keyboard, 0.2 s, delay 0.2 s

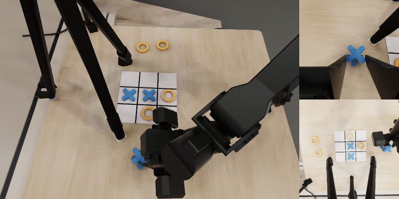R -6 488 99, -65 76 -2, -3 1 100, 34. Camera 544, 0 89 46, 100 0 0

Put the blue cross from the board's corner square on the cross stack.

> d2 f11 x34
